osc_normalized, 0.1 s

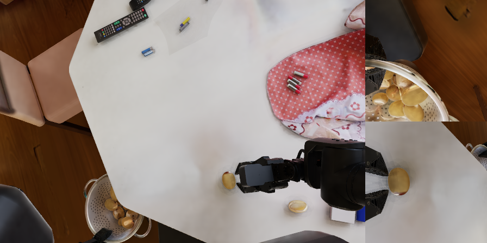R 148 -159 21, -1 64 -77, 100 1 0, 25. L 2 324 -78, 38 -23 -90, 85 -29 43, 12. Camera 130 -228 915, 23 24 -94, -9 -96 -26

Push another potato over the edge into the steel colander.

[-0.003, 0.098, 0.004, 0.000, 0.000, 0.000, 0.48, 0.000, 0.000, 0.000, 0.000, 0.000, 0.000, 1.00]
